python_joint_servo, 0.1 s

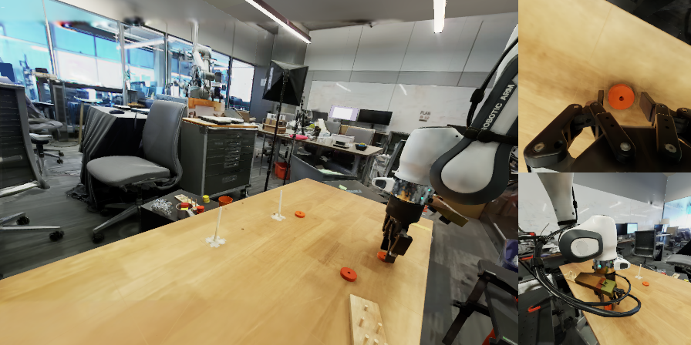R joints 1 23 -2 -151 5 174 -32, 410 -21 22, 0 -1 -100, -42 91 0, 49. Camera 363 607 359, 63 -71 -30, -71 -69 13
arm.servo_j([0.010, 0.399, -0.039, -2.634, 0.096, 3.037, -0.557])
arm.gripper.move(0.049)

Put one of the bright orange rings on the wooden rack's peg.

arm.servo_j([-0.001, 0.432, -0.033, -2.607, 0.098, 3.042, -0.562])
